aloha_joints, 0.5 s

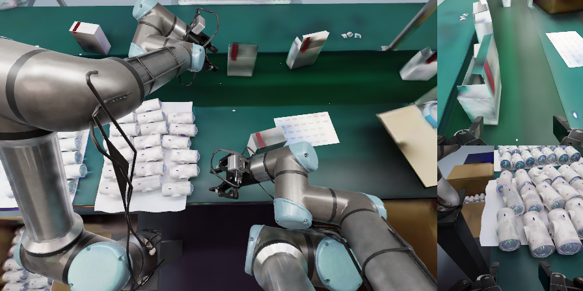R joints 80 -113 157 -123 -45 80, 231 15 92, 0 71 -70, 100 -5 -6, 54. L joints 72 -51 86 -142 -132 -115, 693 -6 132, 0 -70 -71, -100 0 0, 87. Camera 67 7 783, 38 -2 -92, -2 -100 1
[1.252, -0.897, 1.493, -2.470, -2.306, -1.998, 0.99, 1.392, -1.977, 2.748, -2.153, -0.790, 1.393, 0.61]

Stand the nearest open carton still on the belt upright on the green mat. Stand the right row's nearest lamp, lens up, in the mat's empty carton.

[1.275, -0.730, 1.202, -2.278, -2.327, -1.901, 1.00, 1.425, -1.853, 2.793, -2.296, -0.721, 1.289, 0.62]
